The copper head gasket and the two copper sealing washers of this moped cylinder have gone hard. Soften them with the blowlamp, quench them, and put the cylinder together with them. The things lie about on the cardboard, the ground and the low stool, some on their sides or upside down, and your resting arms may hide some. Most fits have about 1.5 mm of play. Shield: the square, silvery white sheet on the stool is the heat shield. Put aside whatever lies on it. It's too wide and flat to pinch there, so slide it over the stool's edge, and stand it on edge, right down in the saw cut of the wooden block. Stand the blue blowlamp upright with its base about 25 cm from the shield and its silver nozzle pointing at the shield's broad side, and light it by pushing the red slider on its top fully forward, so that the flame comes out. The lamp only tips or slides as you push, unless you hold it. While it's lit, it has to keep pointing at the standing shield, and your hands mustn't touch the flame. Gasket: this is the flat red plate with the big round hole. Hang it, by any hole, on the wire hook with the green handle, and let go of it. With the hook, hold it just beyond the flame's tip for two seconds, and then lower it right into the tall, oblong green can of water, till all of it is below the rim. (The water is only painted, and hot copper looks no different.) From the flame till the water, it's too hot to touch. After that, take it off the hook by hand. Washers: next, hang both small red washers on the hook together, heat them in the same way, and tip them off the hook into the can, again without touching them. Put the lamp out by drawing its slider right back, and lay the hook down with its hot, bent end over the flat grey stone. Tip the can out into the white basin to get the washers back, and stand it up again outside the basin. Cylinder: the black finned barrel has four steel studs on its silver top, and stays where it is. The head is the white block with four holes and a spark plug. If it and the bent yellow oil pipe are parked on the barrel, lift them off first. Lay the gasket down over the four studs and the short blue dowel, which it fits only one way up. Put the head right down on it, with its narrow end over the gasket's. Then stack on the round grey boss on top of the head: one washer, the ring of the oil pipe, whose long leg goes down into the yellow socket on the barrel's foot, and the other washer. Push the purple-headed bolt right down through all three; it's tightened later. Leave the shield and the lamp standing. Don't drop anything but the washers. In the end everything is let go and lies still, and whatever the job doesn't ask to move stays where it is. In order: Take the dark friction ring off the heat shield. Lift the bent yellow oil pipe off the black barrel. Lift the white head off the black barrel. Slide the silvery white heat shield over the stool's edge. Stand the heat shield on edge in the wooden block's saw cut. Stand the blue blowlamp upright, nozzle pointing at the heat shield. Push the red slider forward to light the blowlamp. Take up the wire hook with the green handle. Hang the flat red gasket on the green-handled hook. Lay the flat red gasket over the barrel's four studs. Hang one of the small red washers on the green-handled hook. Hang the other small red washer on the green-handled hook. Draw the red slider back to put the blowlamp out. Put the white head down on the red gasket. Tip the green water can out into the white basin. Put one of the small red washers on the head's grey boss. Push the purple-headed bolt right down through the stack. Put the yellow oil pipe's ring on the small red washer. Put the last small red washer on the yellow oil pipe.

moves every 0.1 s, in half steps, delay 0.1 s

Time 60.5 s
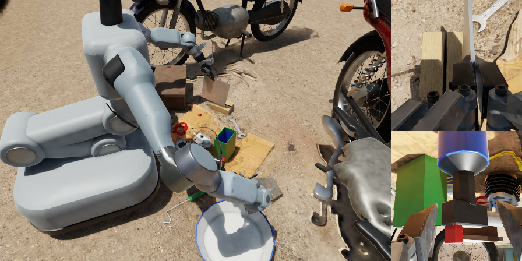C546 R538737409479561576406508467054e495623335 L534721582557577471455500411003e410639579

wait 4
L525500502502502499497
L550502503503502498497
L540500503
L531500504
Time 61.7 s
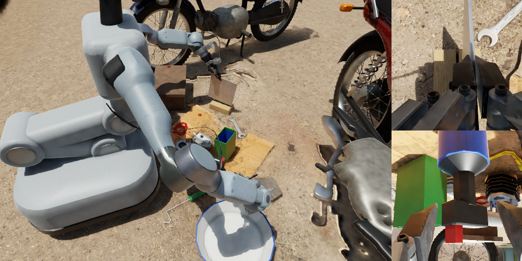C546 R538737409479561576406508467054e495623335 L547721582558576472453503412003e421642577

L510514505
L507516503
L508516502502500499497
L508514502
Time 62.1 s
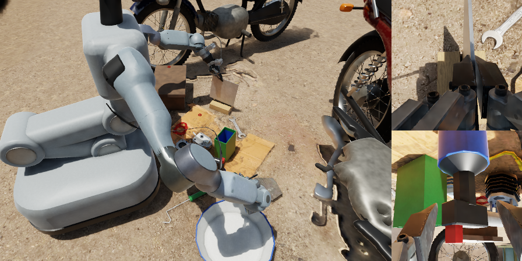C546 R538737409479561576406508467054e495623335 L548724583559576472453504412003e424643576

L508516502
L505510504
L502504503
hold
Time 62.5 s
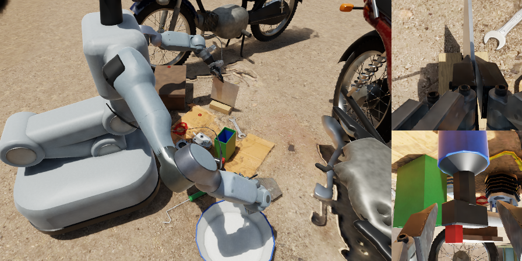C546 R538737409479561576406508467054e495623335 L549725583559576472453504412003e425644575

hold
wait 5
L502506499
L503510501499498503497
L501512502
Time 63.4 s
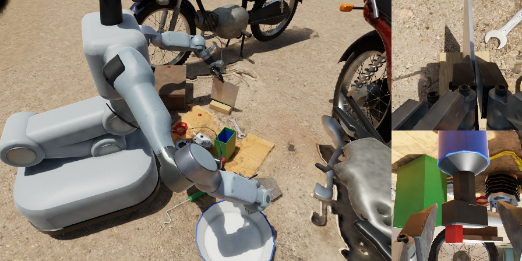C546 R538737409479561576406508467054e495623335 L550727583558577473453504412003e426644575

L499510503
L499512503
L498512501
L497512502499500498497
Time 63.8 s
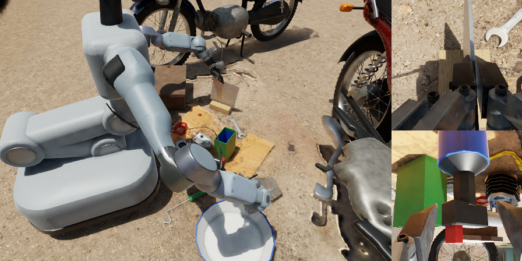C546 R538737409479561576406508467054e495623335 L550729583558577473454504411003e427645575

L495514503
L493518504496498498497
L493516504
L492514505498500497497
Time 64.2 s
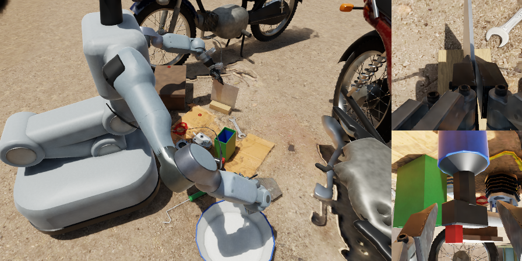C546 R538737409479561576406508467054e495623335 L549731584559575472454503411003e427646574

L492514503
L495516503
L497510502
L497510502
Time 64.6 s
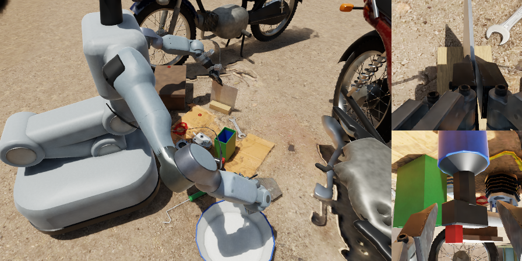C546 R538737409479561576406508467054e495623335 L548733584560574471453503412003e427647573

L497510502499498498497
L497514502
L496514501
L497512502
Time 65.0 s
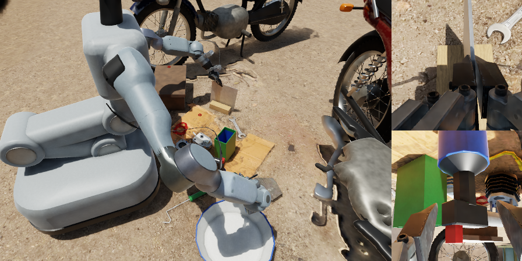C546 R538737409479561576406508467054e495623335 L548735585561574471454504411003e427647573

L497514502
L496516501
L500500500500500500497
hold
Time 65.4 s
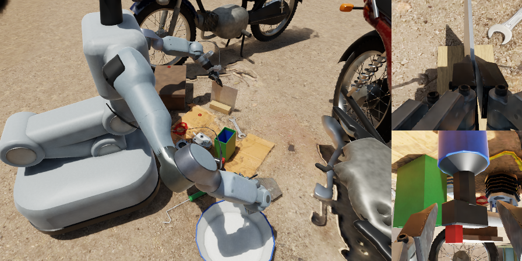C546 R538737409479561576406508467054e495623335 L548735585562573471454504411003e427647572

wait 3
L498502501500500500540
L498502501500500500540
L498502501500500500531
L498504501500500500511
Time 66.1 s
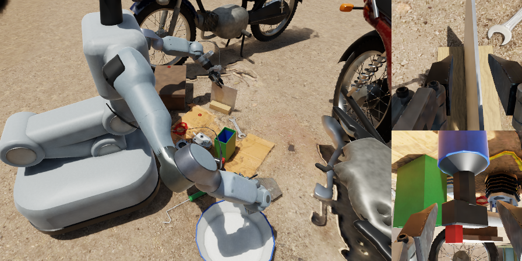C546 R538737409479561576406508467054e495623335 L549735585562573471454504412039e427647572

hold
L498504501
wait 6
R495512518
R490522535
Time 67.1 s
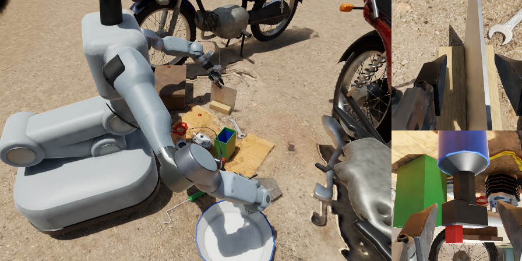C546 R539737410479562576406508468054e495624336 L549735585562573471454504411041e428648572

R481528548499500503500
R479530548
R477530546
R477530546499498503500
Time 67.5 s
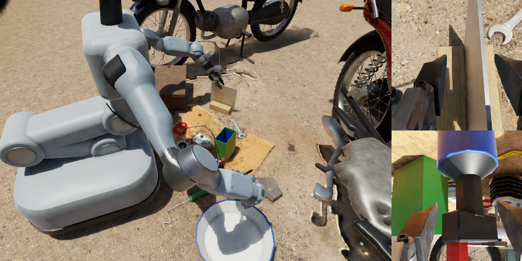C546 R536743419479562576406508468054e496628339 L549735585562573471454504411041e428648572

R484518527
R488518525
R490522521
R485524524
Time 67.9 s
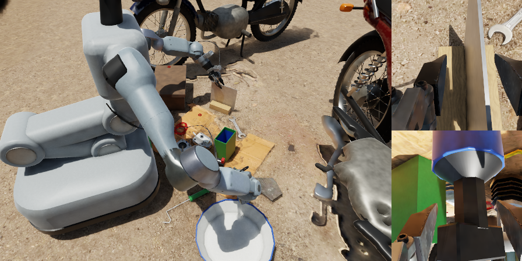C546 R534747426478562576406507467054e497632341 L549735585562573471454504411041e428648572

R489520517e495520508
R492516513
R496510512
R498510511
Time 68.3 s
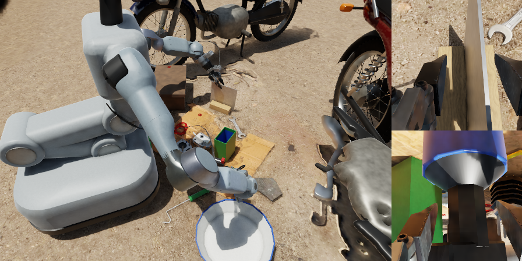C546 R532751429478562576406506467054e497635343 L549735585562573471454504411041e428648572

R497510509
R497510509
R497510509
R496506505
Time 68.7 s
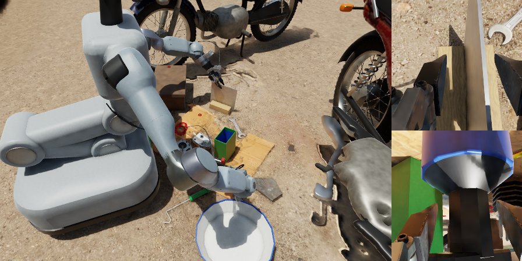C546 R532752431478562576406507467054e497636344 L549735585562573471454504411041e428648572

R496502501500500500460
R496502498498500501460
R496500498498500501460
R499500498500500500470
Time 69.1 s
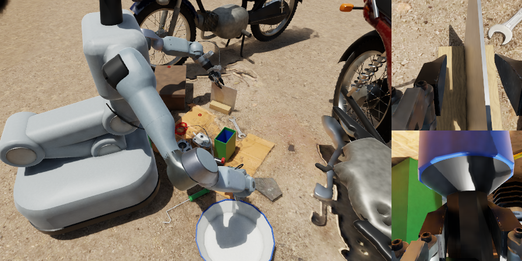C546 R532753432478562575406506468032e497636344 L549735585562573471454504411041e428648572

R499500498500500500470
R499500498500500500469
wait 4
R499470498
R499440498
R503440508
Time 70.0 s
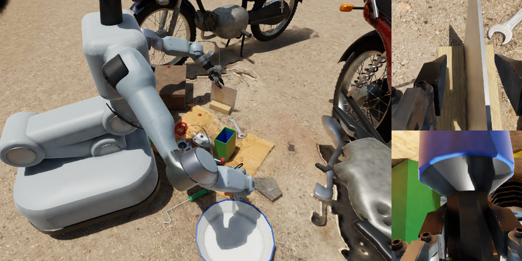C546 R530749429478564574405504468032e496633342 L549735585562573471454504411041e428648572

R508432523506502498490
R508422523506506498490
R510412520506508498490
R510438520504504499490
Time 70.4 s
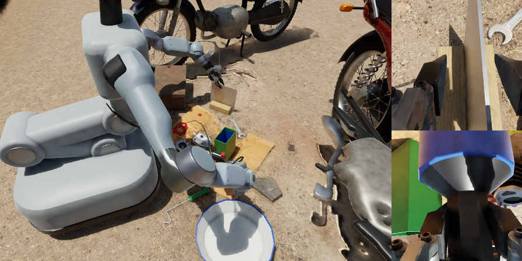C546 R531737430481563576404504472032e494625336 L549735585562573471454504411041e428648572

R506438524504506499490
R508426526504512499490
R510412529506514498490
R508438526505508497490
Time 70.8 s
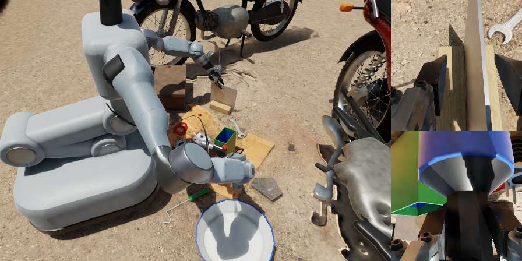C546 R532726433486562577402504480032e491618332 L549735585562573471454504411041e428648572

R505440530505508497490
R507430533504514499490
R509414539507516500490
R505438533506508498490
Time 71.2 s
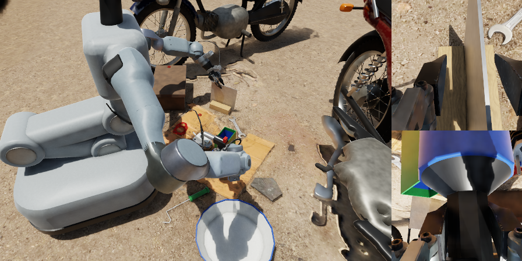C546 R532715437494561579401503490032e488611328 L549735585562573471454504411041e428648572

R506448542505508497490
R509446554504516499490
R509444554506512498490
R506450561506512498490
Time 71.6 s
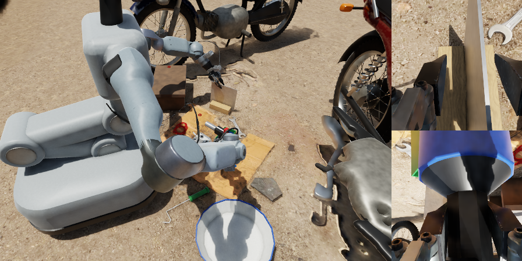C546 R533707444501560580400503499032e487609327 L549735585562573471454504411041e428648572

R512458566504516499490
R509458580506514498490
R508460585509514499490
R507464584507516500490
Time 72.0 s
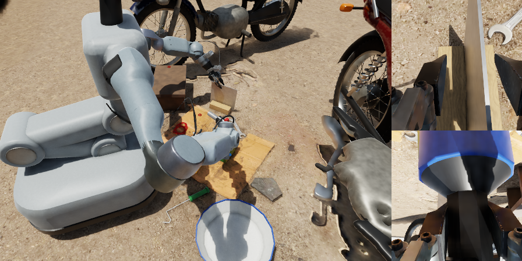C546 R535703456511560579401502512032e489612329 L549735585562573471454504411041e428648572

R508468581506516498490
R507468584506516498490
R508470585507516500490e515562531
R507472579509512499490e512562530
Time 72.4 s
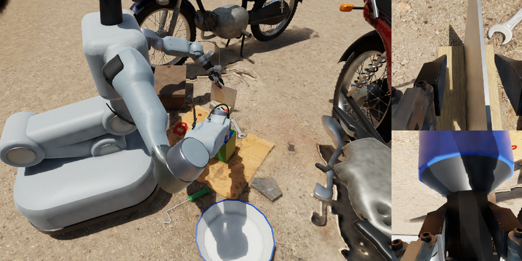C546 R537701470521560577403502525032e493621333 L549735585562573471454504411041e428648572

R505476570508512497490
R507484569504514499490
R506482575506516501490
R508480578507516500490 L482478509
